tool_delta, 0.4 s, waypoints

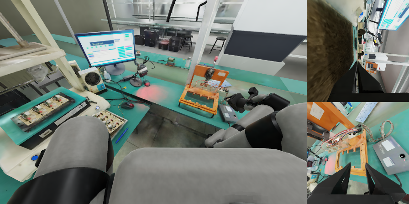R 479 446 440, -4 60 80, 71 59 -40, 39. L -365 564 327, 35 24 90, 12 -97 21, 2. Base. Camera 611, 0 72 70, 100 0 0

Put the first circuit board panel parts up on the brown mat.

R500500500500500500499 L502499500501501500498
